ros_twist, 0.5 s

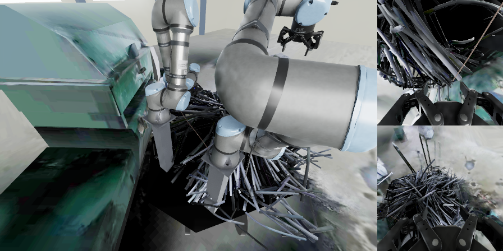R 371 -312 651, 51 1 -86, -1 -100 -2, 88. L 373 317 175, 13 30 -95, -99 4 -13, 88. Camera -483 -446 846, 57 51 -65, 66 -75 0

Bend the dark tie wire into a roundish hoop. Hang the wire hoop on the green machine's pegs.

right_twist: {linear: {x: 0.000, y: 0.000, z: 0.000}, angular: {x: 0.00, y: 0.00, z: 0.00}}
right_gripper: {position: 0.088}
left_twist: {linear: {x: -0.097, y: -0.026, z: -0.028}, angular: {x: 0.19, y: 0.22, z: -0.43}}
left_gripper: {position: 0.088}
